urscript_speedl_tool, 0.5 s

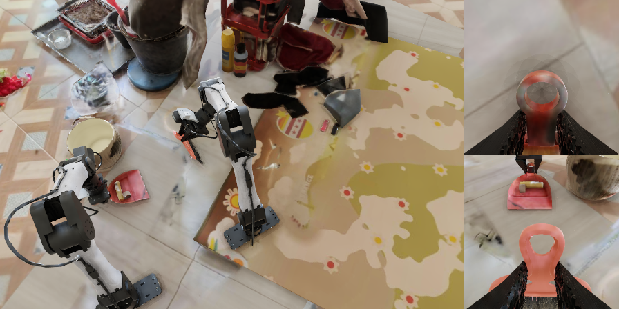R -185 888 562, -72 57 -39, -45 4 89, 28. L -480 1001 362, -9 99 -6, -47 1 88, 31. Camera 1027, 0 88 48, 100 0 0

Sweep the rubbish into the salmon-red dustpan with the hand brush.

speedl(in_tool([0.061, -0.017, 0.084, 0.04, 0.11, -0.03]), a=5) # right
rq_move(255) # right
speedl(in_tool([0.000, 0.000, -0.001, 0.01, 0.01, -0.01]), a=5) # left
rq_move(255) # left
